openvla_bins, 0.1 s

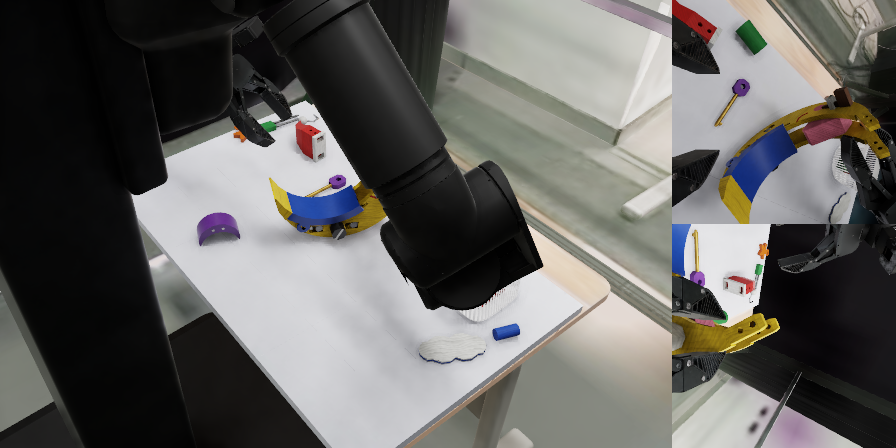R 94 -129 1192, -17 -55 82, 90 -42 -9, 34. L -104 -172 1297, 65 67 36, -33 67 -67, 80. Camera 898, 0 -73 -68

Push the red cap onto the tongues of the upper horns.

128 128 128 128 128 128 0 131 123 135 130 130 132 211
